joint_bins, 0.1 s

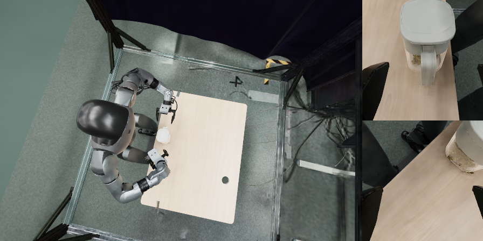R joints -43 -45 48 -1 -8 -13 82, 159 -80 130, -40 35 -85, 68 73 -2, 81. L joints -2 62 -26 10 -26 -30 -62, 146 128 132, 3 -88 -48, -100 -4 1, 81. Camera 290 -25 1043, -5 19 -98, 97 23 0

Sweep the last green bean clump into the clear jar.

done
